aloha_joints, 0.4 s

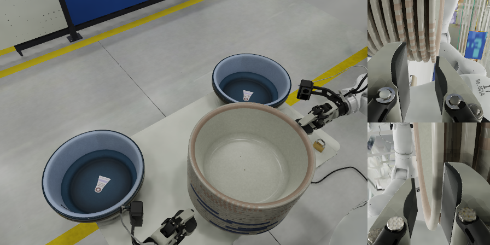R joints -71 -33 79 -102 52 15 68, 393 -168 347, 13 98 -14, -2 -13 -99, 19. L joints 98 -20 -96 -97 -64 -2 -73, 359 268 334, 20 -97 -13, 3 -13 99, 20. Camera 145 430 1043, 51 -35 -78, -56 -83 0
[1.714, -0.353, -1.682, -1.701, -1.119, -0.026, -1.277, 0.15, -1.237, -0.579, 1.374, -1.773, 0.902, 0.270, 1.191, 0.15]

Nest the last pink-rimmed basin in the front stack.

[1.714, -0.353, -1.682, -1.701, -1.119, -0.026, -1.277, 0.16, -1.331, -0.496, 1.473, -1.696, 0.955, 0.192, 1.302, 0.16]
